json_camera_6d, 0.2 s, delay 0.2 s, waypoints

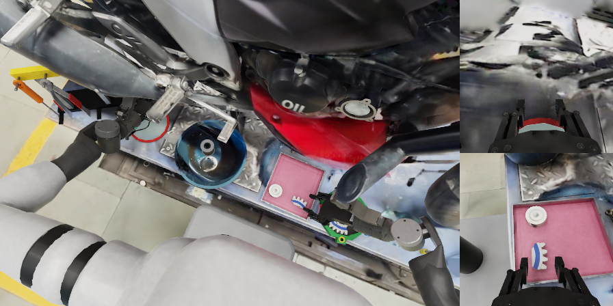R 240 151 835, -67 -16 73, 48 -84 25, 37. L -254 -182 971, 30 -53 79, 93 36 -11, 42. Camera 904, 0 -30 -95
{"right": {"position": [0.240, 0.151, 0.835], "rotation": [-0.567, -0.523, -0.636, 0.485, -0.837, 0.255], "gripper": 0.037}, "left": {"position": [-0.254, -0.182, 0.971], "rotation": [0.229, -0.767, -0.599, 0.927, 0.360, -0.107], "gripper": 0.042}}

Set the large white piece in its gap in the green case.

{"right": {"position": [0.223, 0.153, 0.868], "rotation": [-0.571, -0.516, -0.638, 0.464, -0.844, 0.268], "gripper": 0.038}, "left": {"position": [-0.255, -0.182, 0.971], "rotation": [0.229, -0.767, -0.600, 0.927, 0.360, -0.107], "gripper": 0.043}}
